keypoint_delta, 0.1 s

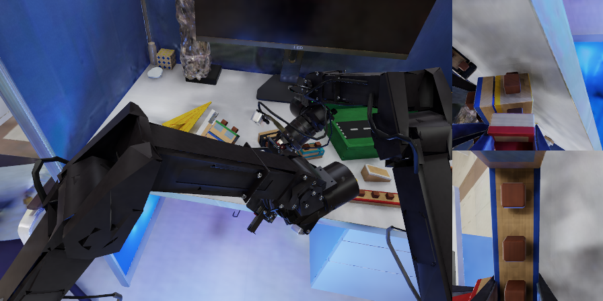R 89 485 437, -73 58 -36, 27 73 63, 31. L 93 479 374, -15 66 73, -57 55 -61, 31. Camera 536, 2 71 71, 100 -3 0

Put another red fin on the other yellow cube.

R501501499509524520493479480 L495505503516485517481519479
